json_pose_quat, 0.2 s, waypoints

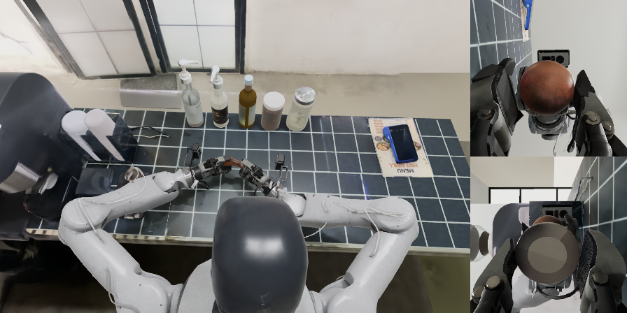R 474 18 131, 68 73 0, 1 0 -100, 56. L 489 79 133, 46 -89 0, 0 0 100, 48. Camera 16 22 1070, 46 3 -89, 5 -100 -1
{"right": {"position": [0.474, 0.018, 0.131], "rotation": [0.659, -0.657, 0.258, -0.262], "gripper": 0.056}, "left": {"position": [0.489, 0.079, 0.133], "rotation": [0.688, 0.686, 0.169, 0.168], "gripper": 0.048}}

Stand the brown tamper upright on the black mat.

{"right": {"rotation": [0.659, -0.656, 0.258, -0.261], "gripper": 0.076}, "left": {"gripper": 0.004}}
